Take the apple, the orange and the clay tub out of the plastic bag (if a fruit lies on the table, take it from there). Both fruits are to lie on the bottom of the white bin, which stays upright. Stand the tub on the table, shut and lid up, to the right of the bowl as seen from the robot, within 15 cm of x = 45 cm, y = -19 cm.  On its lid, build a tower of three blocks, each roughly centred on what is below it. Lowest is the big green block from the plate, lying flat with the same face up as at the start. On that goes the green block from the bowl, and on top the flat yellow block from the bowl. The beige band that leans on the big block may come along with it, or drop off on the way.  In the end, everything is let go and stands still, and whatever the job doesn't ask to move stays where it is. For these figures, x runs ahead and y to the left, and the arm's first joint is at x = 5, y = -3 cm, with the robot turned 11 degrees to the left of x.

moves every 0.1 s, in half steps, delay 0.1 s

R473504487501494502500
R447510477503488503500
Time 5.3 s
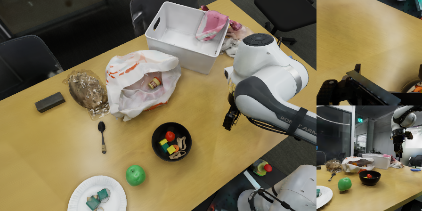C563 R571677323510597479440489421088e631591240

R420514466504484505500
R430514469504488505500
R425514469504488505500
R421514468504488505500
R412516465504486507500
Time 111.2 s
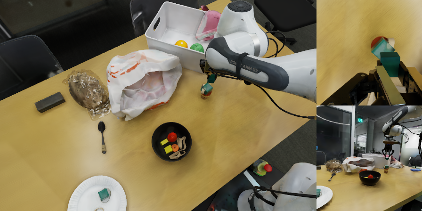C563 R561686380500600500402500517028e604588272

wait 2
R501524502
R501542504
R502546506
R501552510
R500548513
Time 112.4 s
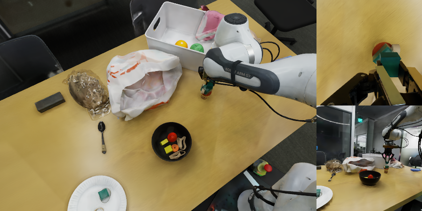C563 R561695378500600499402500517028e602588274

R501528516
R501528516
R501528516
R500522515
R500516515
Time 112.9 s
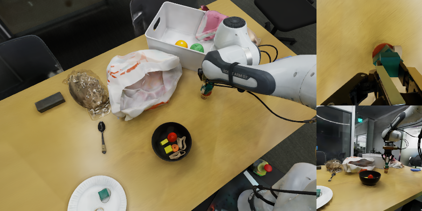C563 R561698378500600499402500517027e600589274

R500512515
R500510515
R500510515
R500510513
R501506510
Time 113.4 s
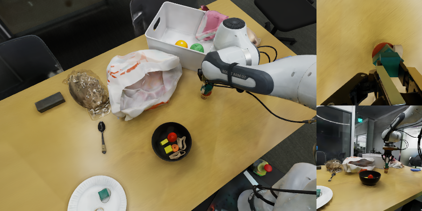C563 R561700379500600500402500517027e600589275

R500504506
R499500504
hold
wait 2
R501498502500500500518
R501498502498500501518
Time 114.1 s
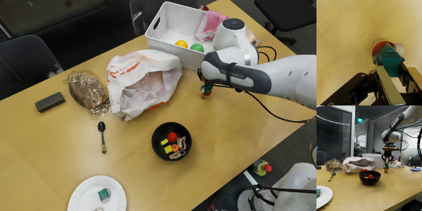C563 R561701380500600500402500517028e599589276

R500498500498500501518
R500498500498500501512
hold
R499496496
R501496496
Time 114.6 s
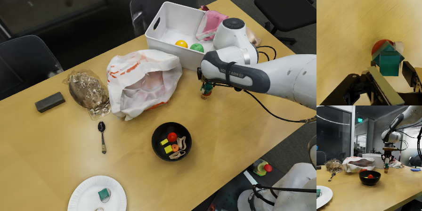C563 R561701381500600500402500517046e598589276

R501498496
R501498496
R501498496
hold
hold
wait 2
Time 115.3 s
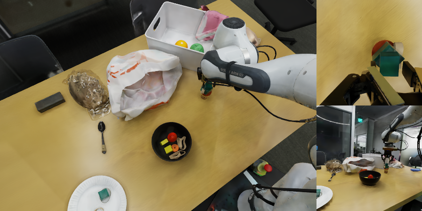C563 R561701380500600500402500517046e598589276

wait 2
R499452498
R499404496
R483398474503510495500
R468412449506518492500
R464444438507522487500
R454478426508528485494
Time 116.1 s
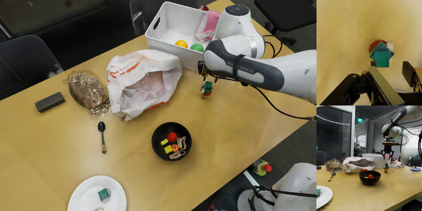C563 R558687378500600499402500521046e603588272

R454502420508530485494
R452516414510534484495
R466516431508526487500
R465514429508528487500
R467512427510530486500
